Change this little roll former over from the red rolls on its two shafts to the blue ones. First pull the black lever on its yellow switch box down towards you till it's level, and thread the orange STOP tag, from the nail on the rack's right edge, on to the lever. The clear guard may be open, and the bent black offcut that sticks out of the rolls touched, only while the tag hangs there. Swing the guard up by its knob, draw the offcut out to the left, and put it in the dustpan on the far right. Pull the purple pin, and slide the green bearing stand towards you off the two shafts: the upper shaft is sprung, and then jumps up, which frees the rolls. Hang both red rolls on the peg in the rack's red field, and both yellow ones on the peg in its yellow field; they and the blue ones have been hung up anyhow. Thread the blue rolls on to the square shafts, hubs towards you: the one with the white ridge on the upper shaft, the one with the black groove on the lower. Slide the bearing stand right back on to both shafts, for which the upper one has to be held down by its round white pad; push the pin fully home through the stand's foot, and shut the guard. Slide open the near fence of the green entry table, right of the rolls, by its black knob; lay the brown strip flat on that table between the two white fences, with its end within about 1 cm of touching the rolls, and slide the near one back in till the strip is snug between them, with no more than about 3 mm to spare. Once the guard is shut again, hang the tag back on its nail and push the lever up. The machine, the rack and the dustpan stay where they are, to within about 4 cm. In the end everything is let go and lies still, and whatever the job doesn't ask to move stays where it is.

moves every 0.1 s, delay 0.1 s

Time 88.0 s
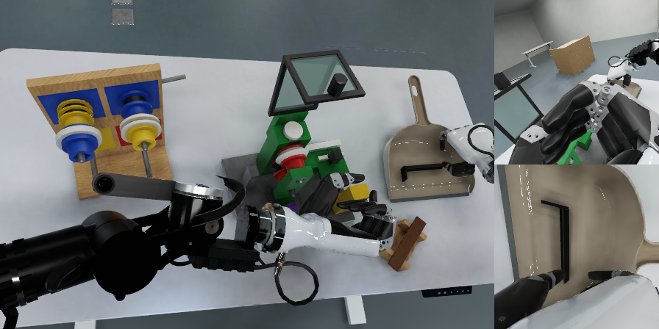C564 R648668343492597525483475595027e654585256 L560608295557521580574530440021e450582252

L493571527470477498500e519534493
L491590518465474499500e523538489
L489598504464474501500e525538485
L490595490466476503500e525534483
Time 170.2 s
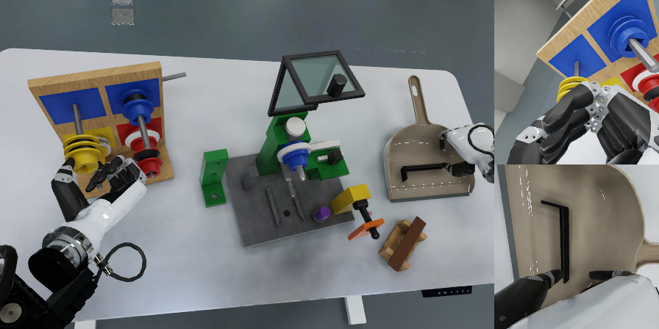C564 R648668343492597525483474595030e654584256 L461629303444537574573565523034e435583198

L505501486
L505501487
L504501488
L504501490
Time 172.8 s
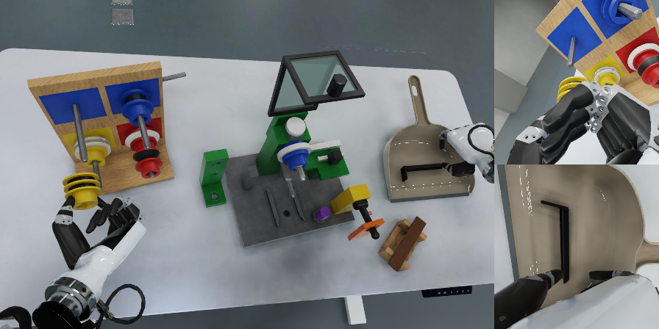C564 R648668343492597525483474595030e654584256 L462640291443534575571566525034e442586186

L515539495497500497490e525528497
L508516498e512512499
L501504500
hold
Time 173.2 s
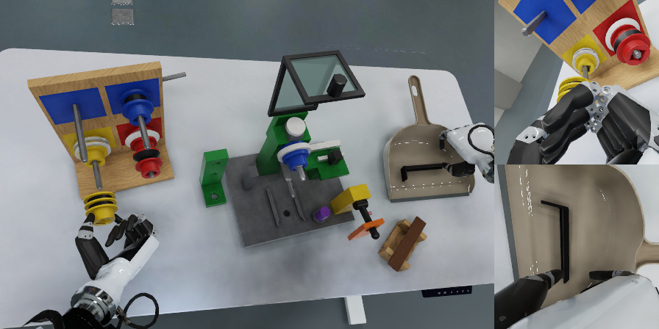C564 R648668343492597525483474595030e654584256 L466653290444538574573565522034e451597184

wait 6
L499505503
L498509507
L498510508
L498509509
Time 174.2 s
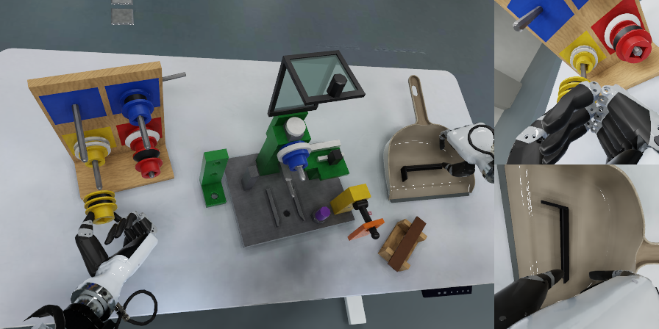C564 R648668343492597525483474595030e654584256 L465655291444538574573565522035e451598186

L498510509
L498509508
L498505508
L498502509
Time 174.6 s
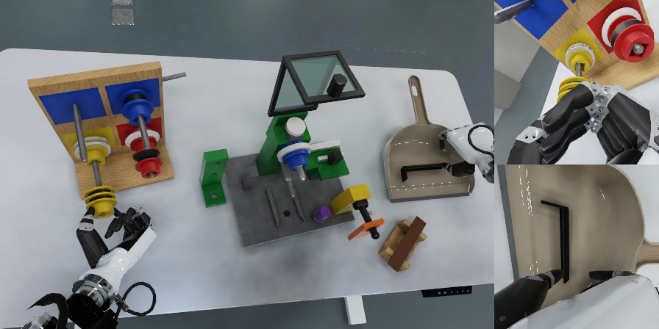C564 R648668343492597525483474595030e654584256 L464659294444538574573565523035e451600189

L498500509
L498500509
L497501511
L496501514
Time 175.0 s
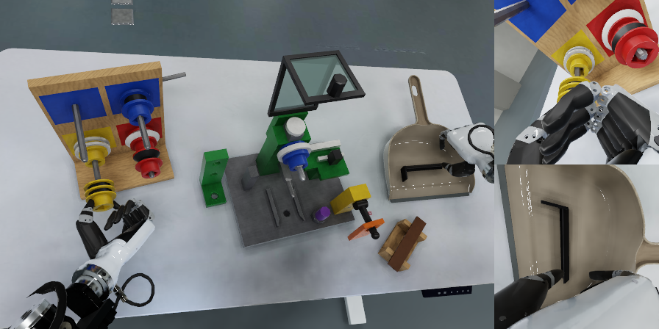C564 R648668343492597525483474595030e654584256 L463659298444538574573565522035e451602192

L496501513
L496501513
L496502513
L497501512
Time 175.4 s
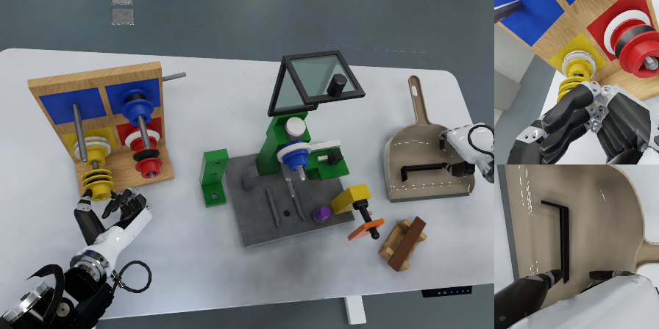C564 R648668343492597525483474595030e654584256 L461660303444538574573565522035e451603197

L497500511
L497500511
L498500509
L499500506
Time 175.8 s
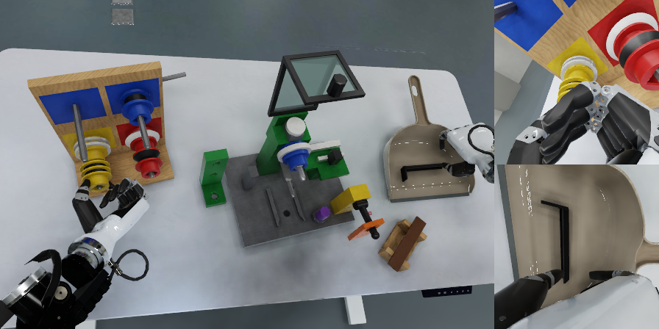C564 R648668343492597525483474595030e654584256 L459661308444538574573565522035e451604201

L500500503500501499527
L501500501500501500527
L499500500500500501515
hold
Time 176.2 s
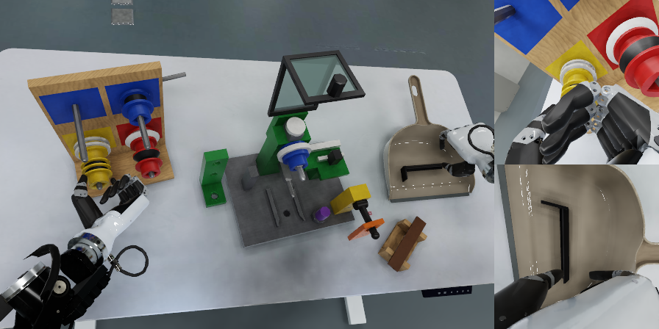C564 R648668343492597525483474595030e654584256 L459660309445538574573564522050e451604202

hold
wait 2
L502500494
L504500488
L503501489
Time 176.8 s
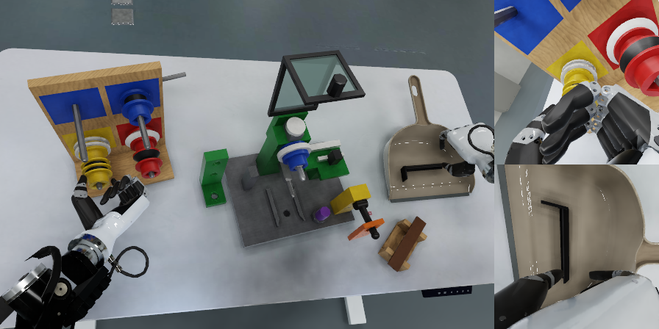C564 R648668343492597525483474595030e654584256 L460660308444537574573564523051e451604201

L503502489
L503500488
L503501488
L504497491
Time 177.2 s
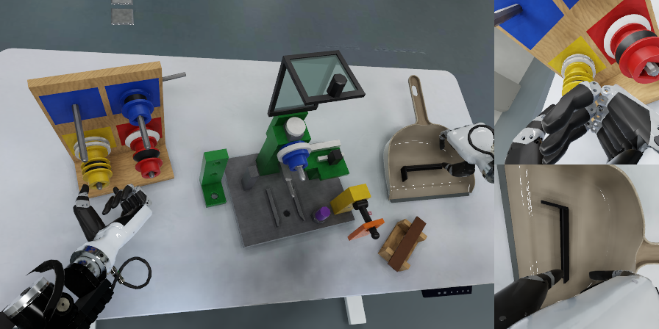C564 R648668343492597525483474595030e654584256 L461660304444537574573564522051e451603197

L507492493
L508490493
L508490493
L507490493
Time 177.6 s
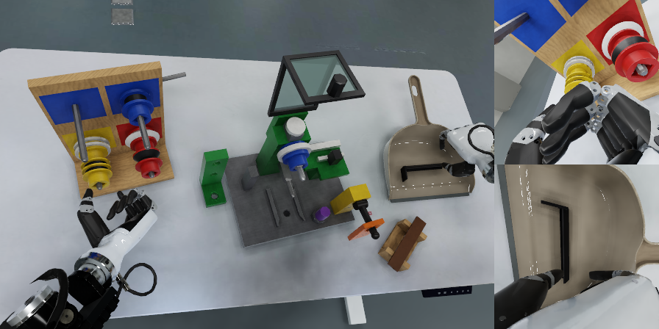C564 R648668343492597525483474595030e654584256 L464657301444537574573565522051e451602194

L507490493
L506492493
L503496496
L501499498
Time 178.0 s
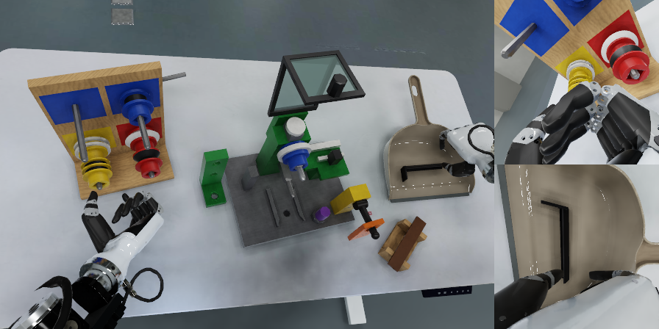C564 R648668343492597525483474595030e654584256 L467653299444537574573565522051e451601192

hold
hold
L501500501500500499500e499500501
L507497505500501498500e497500506
L516493512501503497500e495501512
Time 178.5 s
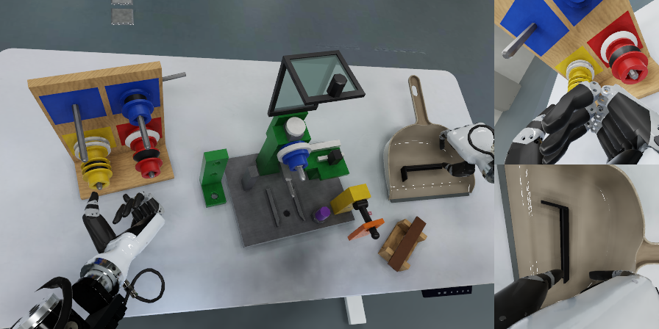C564 R648668343492597525483474595030e654584256 L468653299445538574574564522052e451601193

L524488519503505497500e494502519
L531484523504506496500e493501525
L536480525503507495500e491500531
L539477526503508496500e490497536
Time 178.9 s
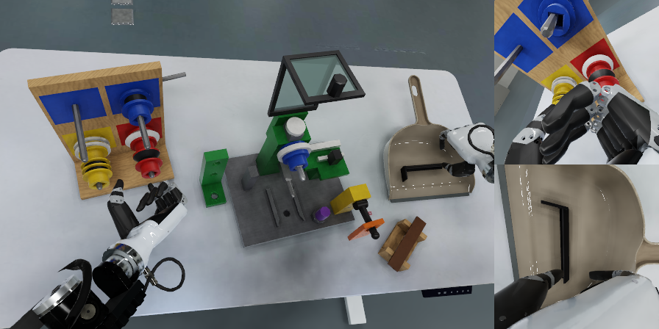C564 R648668343492597525483474595030e654584256 L479650305453540578579559517052e449602200

L541475526503509497500e490495540
L541474524503510498500e491491543
L539475521502510499500e491487545
L535477518500509501500e492482546
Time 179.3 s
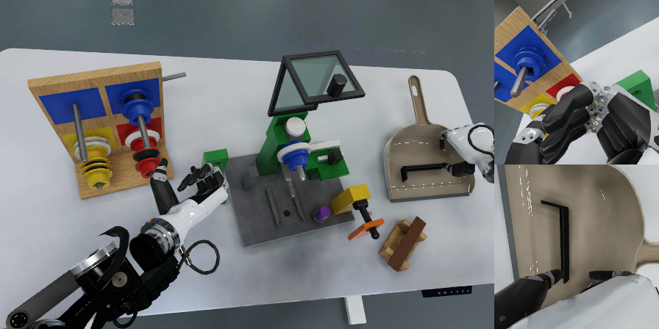C564 R648668343492597525483474595030e654584256 L497643312466543584584554506052e445599216

L529478515500508503500e493478546
L522480513500508505500e494473544
L514483511498506508500e496469541
L505484511498504510500e497466538
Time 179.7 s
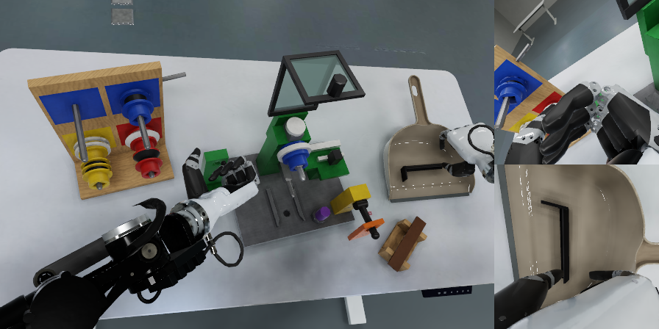C564 R648668343492597525483474595030e654584256 L508639315473546585581558494052e442590233

L497485510498503510500e498462534
L487486510498500512500e499460529
L480485511499498513500e500460524
L476484511499497512500e501461519
